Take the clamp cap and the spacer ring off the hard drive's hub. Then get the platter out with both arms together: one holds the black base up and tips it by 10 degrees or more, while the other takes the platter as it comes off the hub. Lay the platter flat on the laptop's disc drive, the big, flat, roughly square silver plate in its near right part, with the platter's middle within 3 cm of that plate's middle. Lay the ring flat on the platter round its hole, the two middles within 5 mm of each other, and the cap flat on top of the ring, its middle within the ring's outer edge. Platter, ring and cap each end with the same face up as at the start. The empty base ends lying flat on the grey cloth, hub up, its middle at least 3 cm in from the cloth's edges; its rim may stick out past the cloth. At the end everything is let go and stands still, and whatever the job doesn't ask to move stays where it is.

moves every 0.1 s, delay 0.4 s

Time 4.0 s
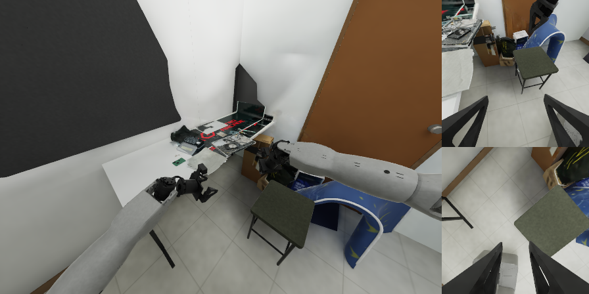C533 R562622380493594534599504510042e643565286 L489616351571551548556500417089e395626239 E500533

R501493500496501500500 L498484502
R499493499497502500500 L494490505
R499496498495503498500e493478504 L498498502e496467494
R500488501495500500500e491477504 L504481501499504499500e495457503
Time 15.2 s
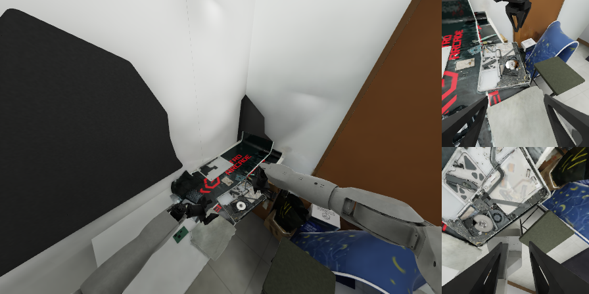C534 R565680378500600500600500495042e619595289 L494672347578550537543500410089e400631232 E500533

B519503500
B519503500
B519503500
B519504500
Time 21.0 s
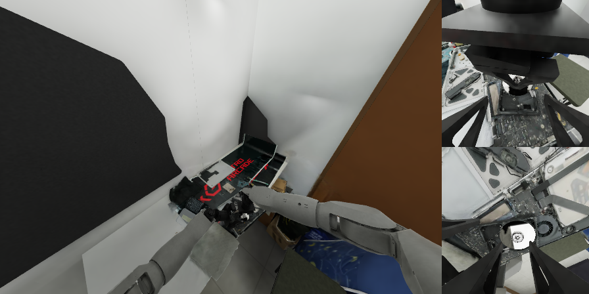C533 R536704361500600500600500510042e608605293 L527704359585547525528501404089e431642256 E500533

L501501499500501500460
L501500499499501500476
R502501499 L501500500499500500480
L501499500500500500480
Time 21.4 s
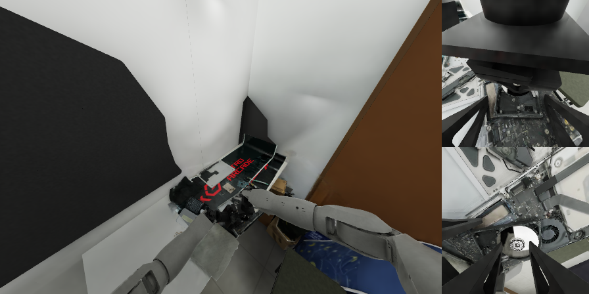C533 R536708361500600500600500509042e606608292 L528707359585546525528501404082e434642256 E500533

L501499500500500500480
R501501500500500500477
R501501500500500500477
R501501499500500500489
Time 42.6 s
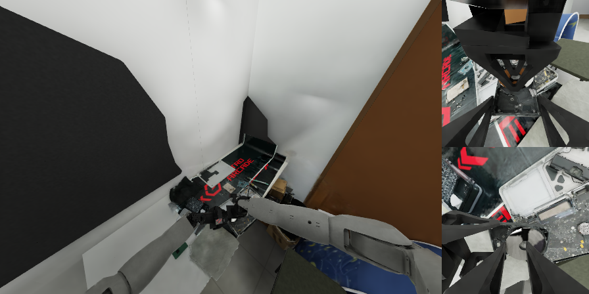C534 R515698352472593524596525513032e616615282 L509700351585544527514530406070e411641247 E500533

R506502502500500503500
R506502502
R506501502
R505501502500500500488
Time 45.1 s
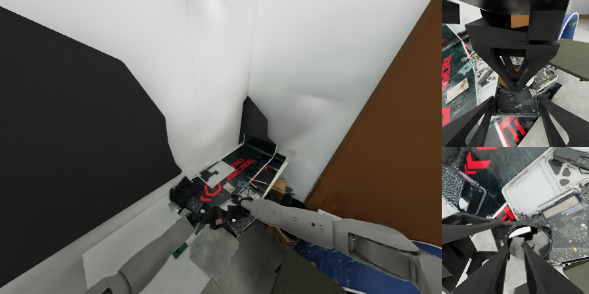C534 R514699352465591524594534509025e618616279 L509700351585544527514530406070e411640247 E500533

R512484498 L503499499
R519488502500499503500e518496489 L505499498
R525492504500499503500e519496487 L502500495499499499490
R527496503500499503500 L499500491498498498490
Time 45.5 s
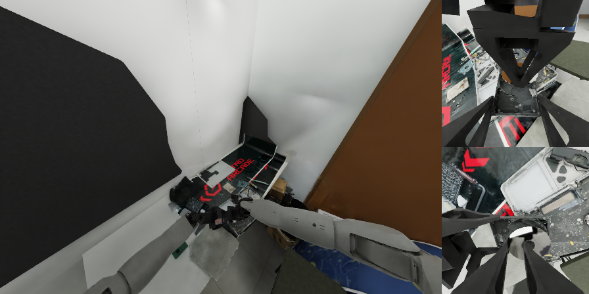C534 R515697350468592524595531508025e619616279 L507700351585545527514530406070e411640247 E500533

R524499500499499503500 L498501488497498498490
R521501507497500500500 L494502484497496499490
R519502515495501497500 L491501482496494499490
R515500519495502497500 L491501479496495498490
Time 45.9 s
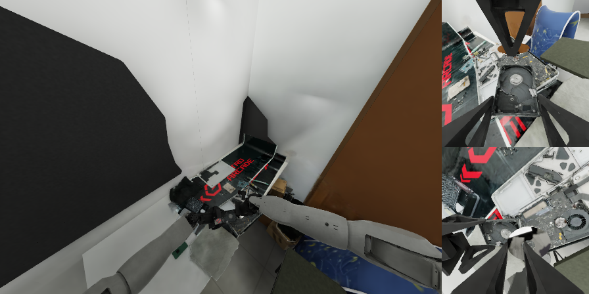C534 R527693354468591526595531507025e626613276 L507700351585545528516529406070e410640246 E500533

R507500522495502497500e485502511 L491504478496495498490
R505502526494502496500e478504515 L492503479496494498490
R502506526493502496500 L492502479495495498490
R495503516495501498500 L495502485497497499490
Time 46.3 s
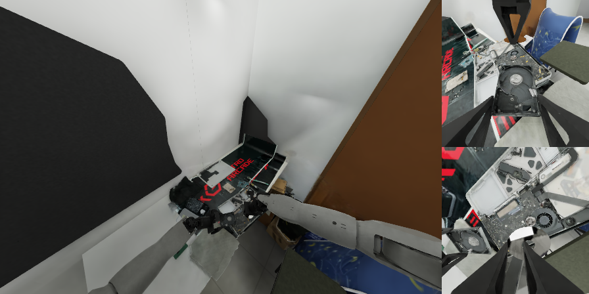C534 R542697356474594521597525504025e629611274 L504700346584544532522525406070e407640240 E500533

R496502518496501498500 L494502485497496499490
R499504521494501497500 L493501482496495498490
R504506527494503495500 L492499479496494498490
R501505527493503495500 L488505473494493498490
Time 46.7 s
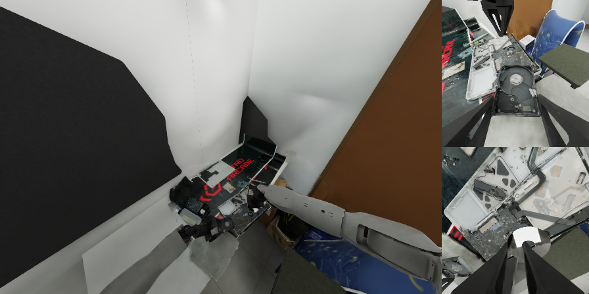C534 R550699367485598515599515497025e623611280 L501702339582544535530519406070e403640232 E500533

R498507526493503495500 L487504469493492497490
R492510519496501498500 L487505467493491497490
R486513511e473499513 L487506466493492498490
R484515504499498503500e481500507 L490508470494493498490
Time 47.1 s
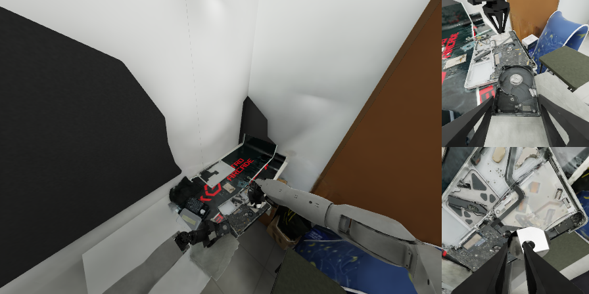C534 R558703376496600506600505492025e614611286 L497702333580545540538513409070e399639225 E500533

R488514501 L492509476495494498490e499498475
R486507500500500503500 L496506486497496498490e502500484
R484502499500499504500 L500508492
R483499499500499504500 L503511495
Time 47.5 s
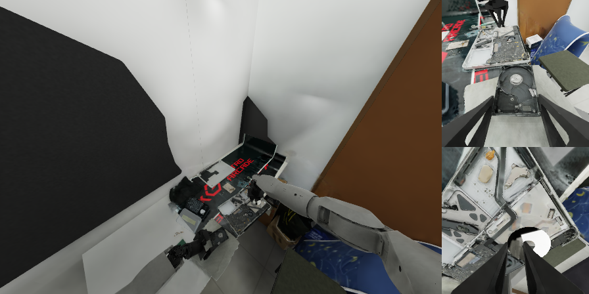C534 R561709383502600501599498490025e603610293 L491704322576546546550504414070e395636214 E500533

R483498499500499504500 L502511497
R484498499500499504500 L502508497
R484498499500499503500 L503505499
R488499499 L504505500
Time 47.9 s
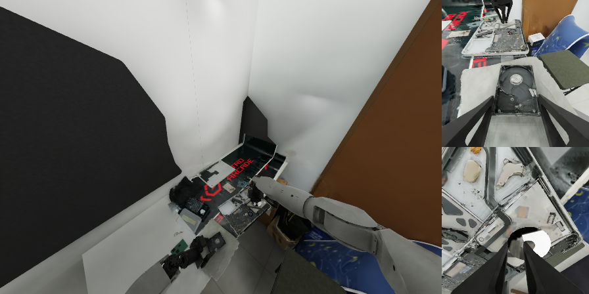C534 R562712383503600500599497489025e600611293 L488708317574547548554500416070e394636208 E500533

R492499499 L504506499
R496499499 L504504499
L504504499
L504505499
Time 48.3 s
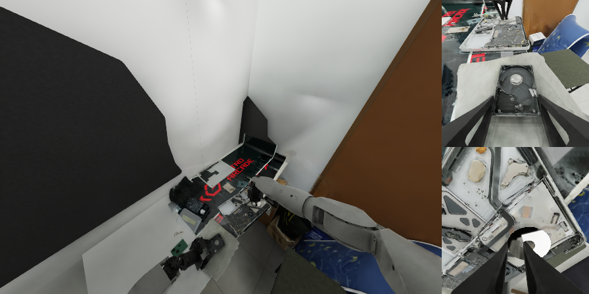C534 R560712383502600501599498490025e600611293 L487711317574547549555500417070e395637208 E500533

L504503499
L504501498
L504500498
L504501498
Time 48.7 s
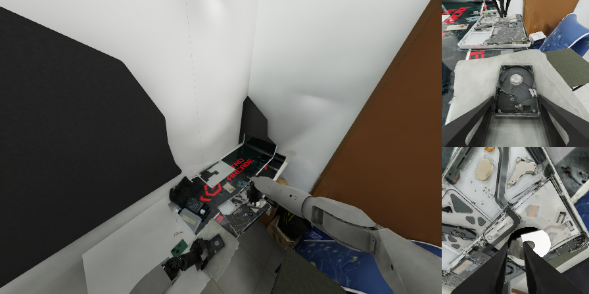C534 R559712383501600500600499490025e599611293 L487714317573547549555500417070e396637208 E500533

L504500498
L504500498
L503500498
L502500498
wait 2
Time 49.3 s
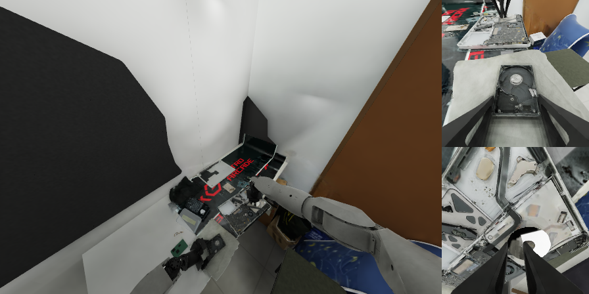C534 R559712383501600500600499490025e599611293 L487714317574546549555500417070e397638209 E500533

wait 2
R500502500 L500500499500500500518
R499505501 L500500500500500500518
R500507500 L498495499500500500515
R501507500 L494490498
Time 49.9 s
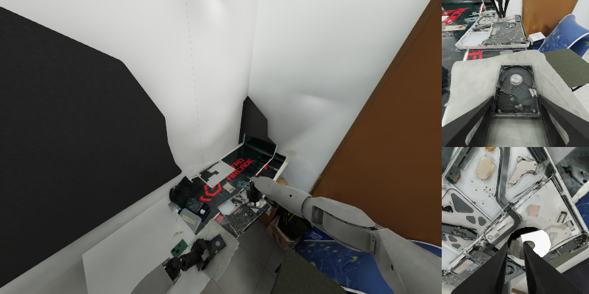C534 R559712383501600500600499490025e599611293 L488714317574546548555500416070e397638209 E500533

R500504500 L491484497
L488483495
R501500500500500500514 L482481494
R502500500500500500507 L481478492
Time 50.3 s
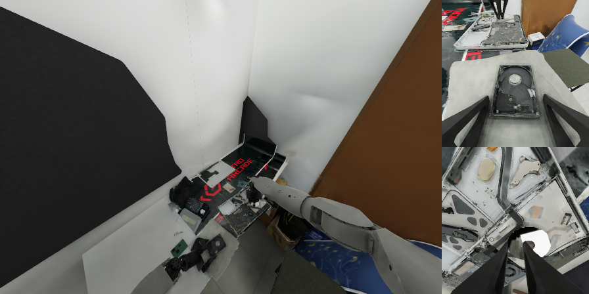C534 R558713383499600501599501490025e598612293 L489714316575546548554500416086e396638208 E500533

R502500500507500499500 L478475488
R501501500513500498500 L475474486
R501502496509499500500 L481483489
R506503495510500499500 L483485490
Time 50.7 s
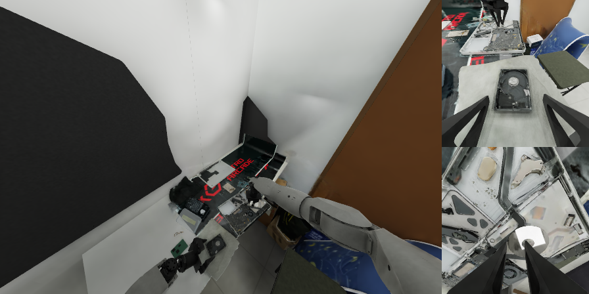C534 R557714383499600501599501490031e598612293 L486706314575546548554500416086e391633206 E500533

R506500499515501498500 L483481491
R505497496509500499500 L487481491
R504496494 L487488493
R503488499 L491494498
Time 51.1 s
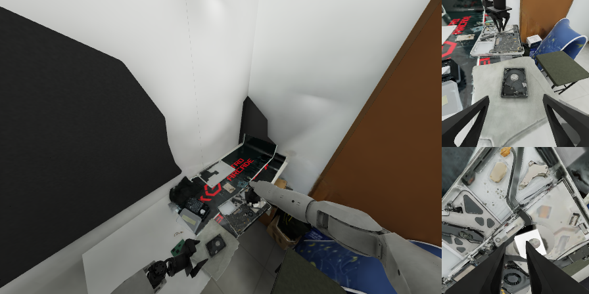C534 R556714384500599515600502490032e604613290 L477698310575546548554500416086e382624203 E500533

R502483501 L496497500
R500483498499499500511 L499497501
R499484495498499500511 L499497502
R493490486495498500507 L499497502
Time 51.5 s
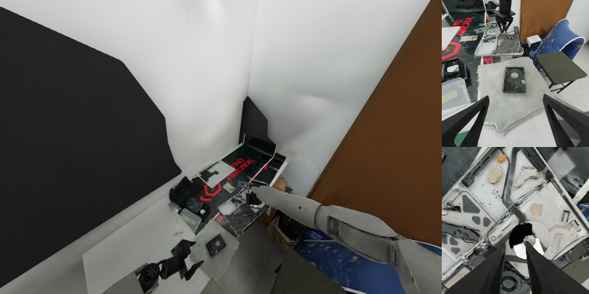C534 R557713382502597525600501490032e610613287 L473693306575547547554500416086e377619201 E500533

R487496478493496500500 L499497502
R483499472491495500500 L499498502
R482499471491495500500
R486500477493496501500
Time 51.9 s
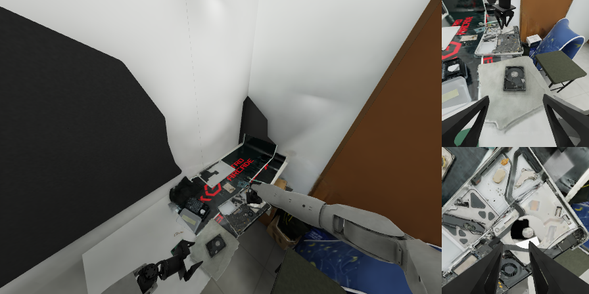C534 R556708380502597522600500492041e612611287 L473693306574547547554500416086e377618201 E500533

R488501481494496501500
R490501483495497500500e500494504
R491500485496497500500e500493505
R494497491497498500500
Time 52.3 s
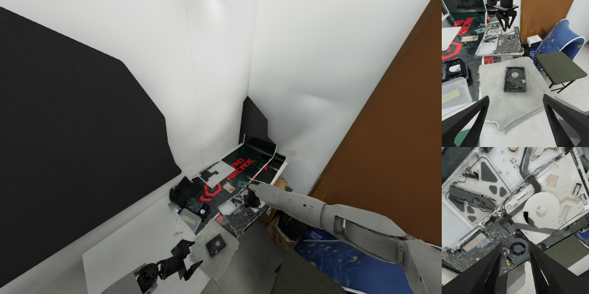C534 R550706370500599511600500497041e613611287 L473692307574547548554500416086e377618201 E500533

R495496497498499500500
R495498497
R494500494498498500500
R495500494
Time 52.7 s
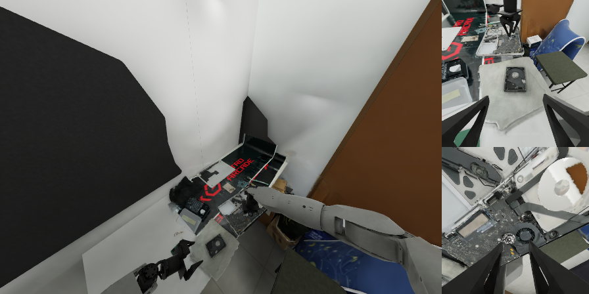C534 R547709362500600503600500502041e613610287 L473692307574547548554500416086e377618201 E500533

R497502497
R499505499
R499507499
R499505499
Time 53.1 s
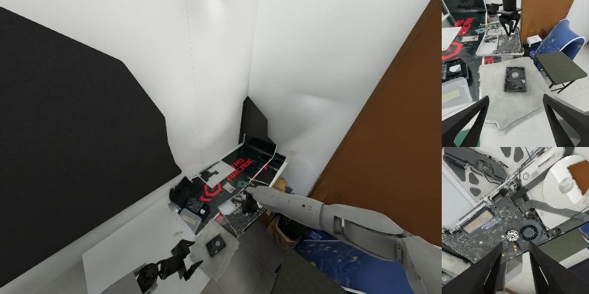C534 R545708361500600502600500503041e613610288 L473692307574547548554500416086e377618201 E500533

R500502499
hold
hold
hold
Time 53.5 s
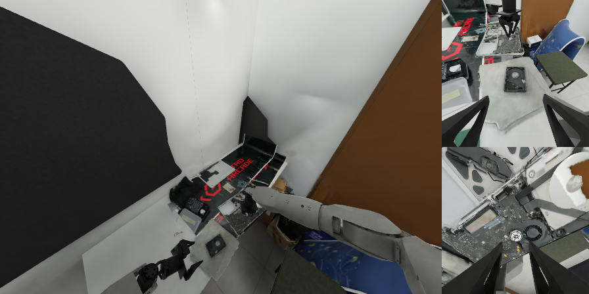C534 R544709361500600501600500504041e612611288 L473692307574547548554500416086e377618201 E500533

R500503503
R500507504
R500508503
R499508500
R499507499
R500507498
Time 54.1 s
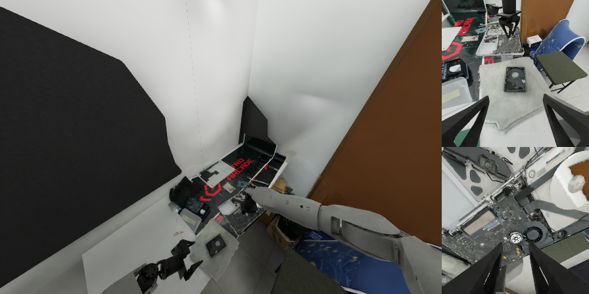C534 R544711361500600501600500504041e611611288 L473692307574547548554500416086e377618201 E500533

R500504498
R500502498
R500501499499500500477
R500501499499500500477
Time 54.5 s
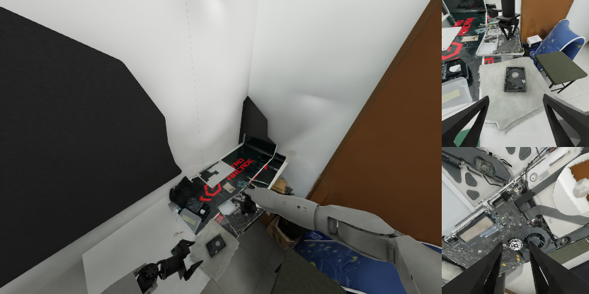C534 R544713362500600501600500504041e609612288 L473692307574547548554500416086e377618201 E500533

R502501499500500500488
R502501499
hold
hold
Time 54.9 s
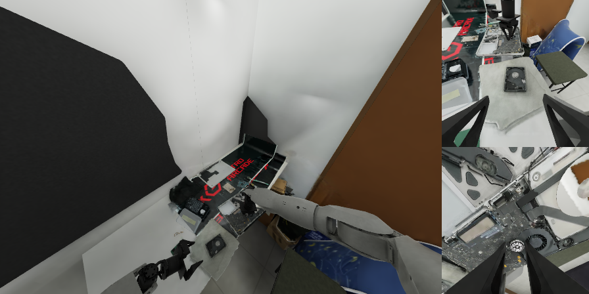C534 R544714362499600501600501504027e609613288 L473692307574547548554500416086e377618201 E500533

R500501498500500500506
hold
R500494499
R500487499
R503482503
R505479509
R512484519501503500500
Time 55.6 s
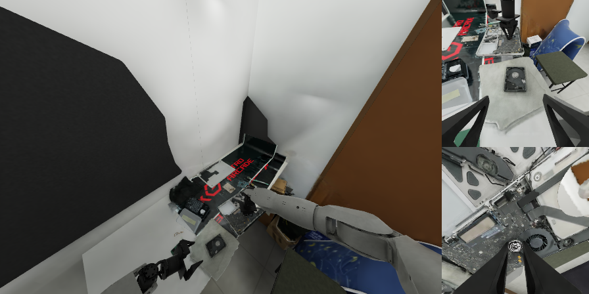C534 R544714362499600501600501504023e609613288 L473692307574547548554500416086e377618201 E500533

R517488526501505500500
R522493531500506500500
R523495531500506501500
R517494527501505501500
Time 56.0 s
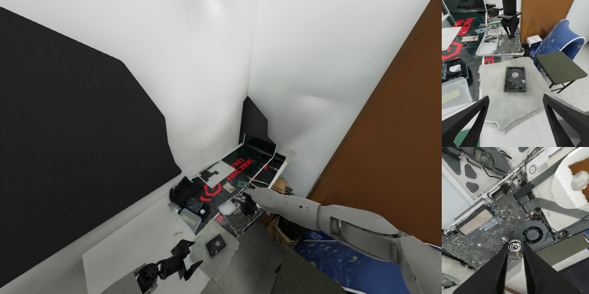C534 R545711361500600500600500504023e611611288 L473692307574547548554500416086e377618201 E500533

R512493523501504500500
R508494521501503501500
R506494520501503501500
R507494515
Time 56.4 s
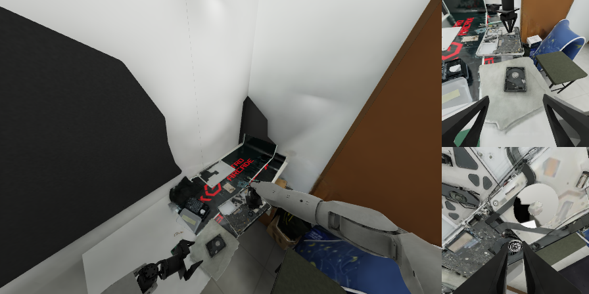C534 R556710371501600500600499496023e610610290 L473692307574547548554500416086e377618201 E500533

R505496513
R503497512501501501500
R502498511
R501497509
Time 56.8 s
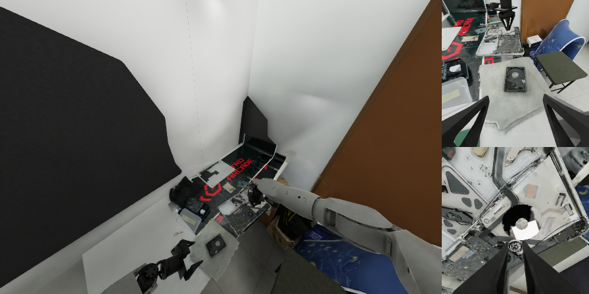C534 R560710377500600500600500492023e607609291 L473692307574547548554500416086e377618201 E500533

R500498507
R498500507
R498502506
R497501505
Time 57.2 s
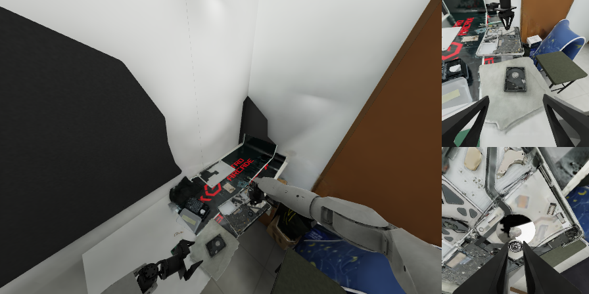C534 R562711380500600500600500491023e606609292 L473692307574547548554500416086e377618201 E500533

R497498504
R498497503
R498496503
R499496503
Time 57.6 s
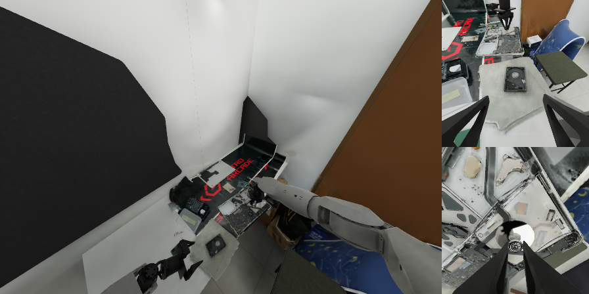C534 R563712382500600501600500490023e604609293 L473692307574547548554500416086e377618201 E500533

R499497503
R499498502
R499498501
R499498501
hold
R501501502
R500504503
R500505502
R499505500
R500505499
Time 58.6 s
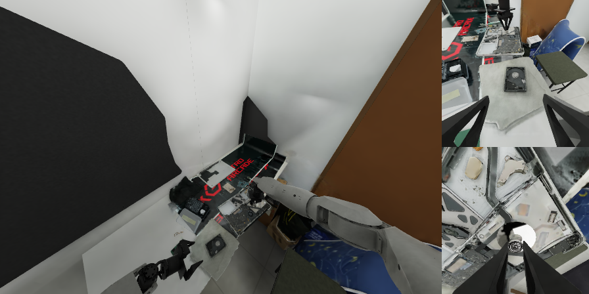C534 R562712382499600501600501491023e603609293 L473692307574547548554500416086e377618201 E500533

R501505499
R501503499
R500502499
R500502499
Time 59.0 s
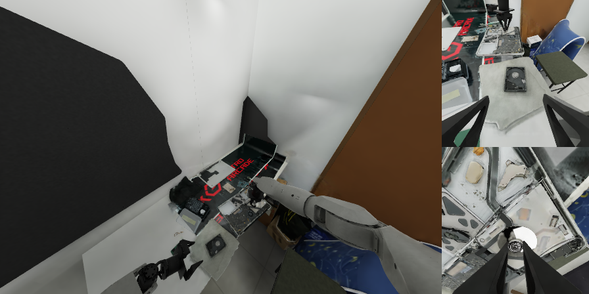C534 R562713383499600501600501490023e601610294 L473692307574547548554500416086e377618201 E500533

R500502499
R500501498
hold
hold
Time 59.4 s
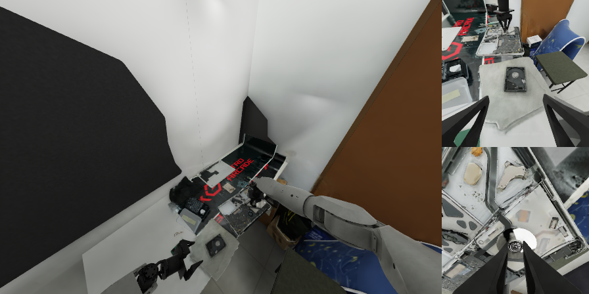C534 R562714384499600502600501490023e600610294 L473692307574547548554500416086e377618201 E500533

hold
R500500500499501500514
R500499500499501500508
R499498500
R498497500
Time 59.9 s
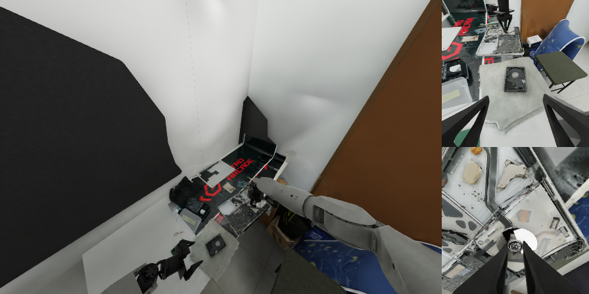C534 R562714383499600501600501490023e600610294 L473692307574547548554500416086e377618201 E500533

R500492500500500500506
R500486500500500500506
R499481496503500500500
R504478494505501499500
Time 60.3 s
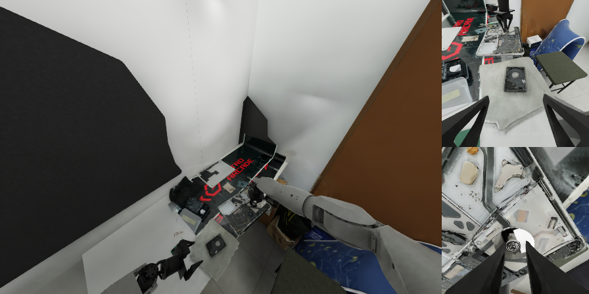C534 R563714383500600501599500490031e600610294 L473692307574547548554500416086e377618201 E500533

R505476489507501500500
R505476484509501500500
R505481485507500499500
R505487488505500499500
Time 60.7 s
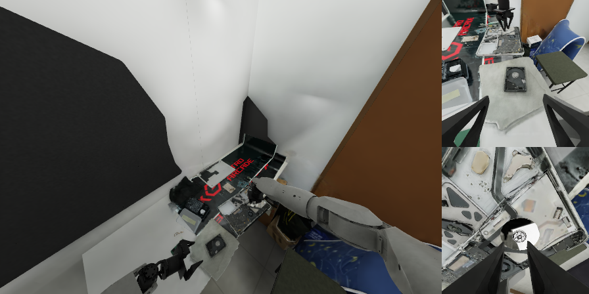C534 R560710380500600502600500492036e605609292 L473692307574547548554500416086e377618201 E500533

R506493496503501499500
R501496498
R501498500
R501498501
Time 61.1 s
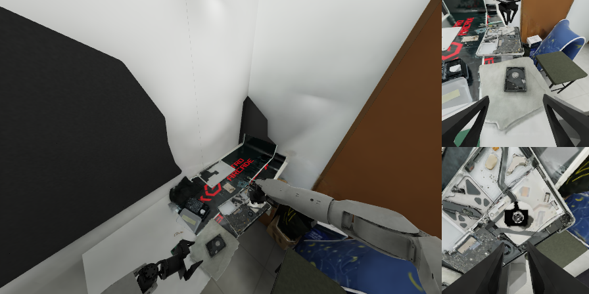C534 R561702375501599512600501491036e618606287 L473692307574547548554500416086e377618201 E500533

R501499502
R501499502
hold
hold
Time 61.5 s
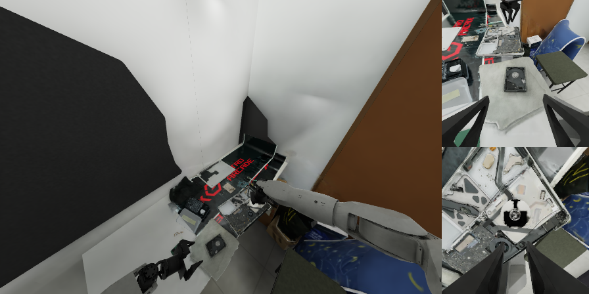C534 R561701374501599514600500491036e621606286 L473692307574547548554500416086e377618201 E500533

hold
hold
hold
hold
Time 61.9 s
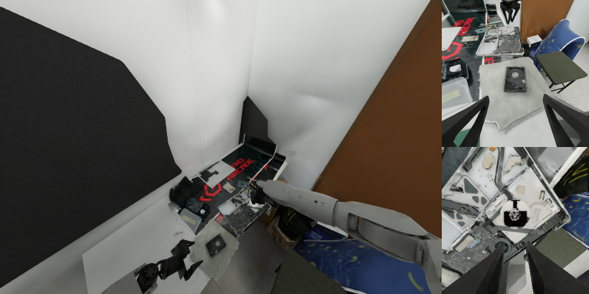C534 R561701374501599514600500491036e621606286 L473692307574547548554500416086e377618201 E500533

hold
hold
hold
hold
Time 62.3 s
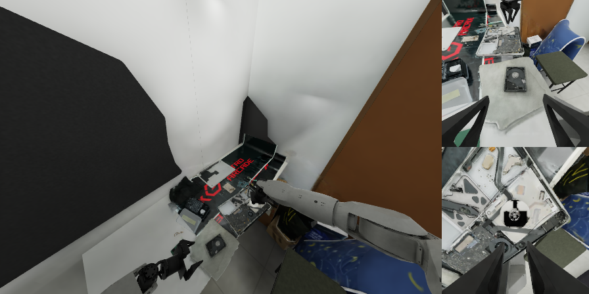C534 R562701374501599514600500490036e621606286 L473692307574547548554500416086e377618201 E500533

hold
hold
hold
hold
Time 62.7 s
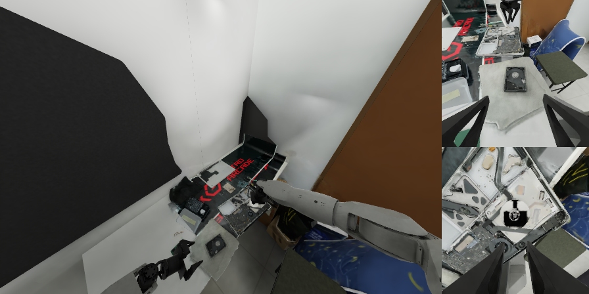C534 R562701374501599514600500490036e621606286 L473692307574547548554500416086e377618201 E500533

done
